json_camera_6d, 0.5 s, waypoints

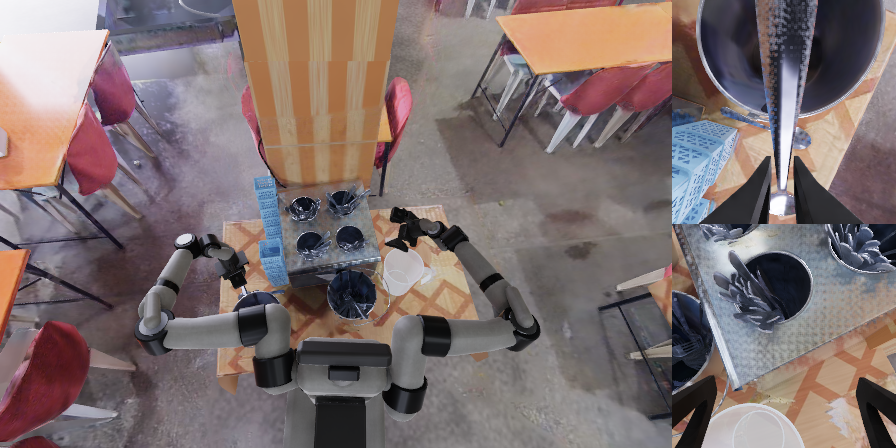R 187 29 1213, -69 15 71, 26 -86 44, 89. L -322 190 1202, 18 73 66, -87 43 -24, 14. Camera 1398, 2 -50 -87
{"right": {"position": [0.187, 0.029, 1.213], "rotation": [-0.670, -0.489, -0.558, 0.264, -0.860, 0.437], "gripper": 0.089}, "left": {"position": [-0.322, 0.190, 1.202], "rotation": [0.462, 0.530, -0.711, -0.869, 0.431, -0.243], "gripper": 0.014}}

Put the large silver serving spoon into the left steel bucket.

{"right": {"position": [0.187, 0.029, 1.213], "rotation": [-0.670, -0.489, -0.558, 0.263, -0.860, 0.438], "gripper": 0.090}, "left": {"position": [-0.271, 0.238, 1.102], "rotation": [0.502, 0.208, -0.839, -0.768, 0.553, -0.322], "gripper": 0.000}}
